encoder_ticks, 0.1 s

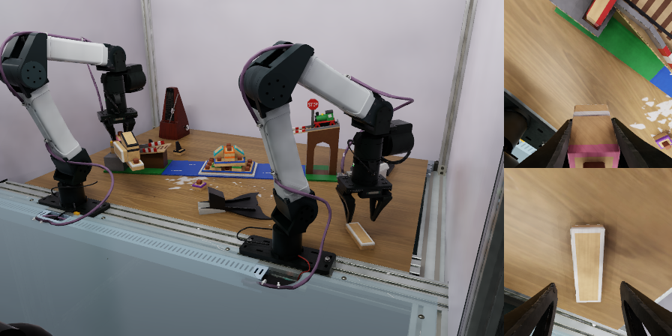R joints -42 74 43 -60 -1 -75, 139 -431 55, 1 0 -100, 53 -85 0, 52. L joints -7 70 59 -79 0 -61, 184 283 128, 1 -1 -100, 80 -59 1, 31. Camera -722 -550 503, 85 38 -37, 41 -91 0
1567,2885,2541,1369,2042,1197,52,1969,2846,2724,1153,2045,1359,31

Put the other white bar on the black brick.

1560,2898,2508,1413,2043,1190,53,1969,2846,2724,1153,2045,1359,18
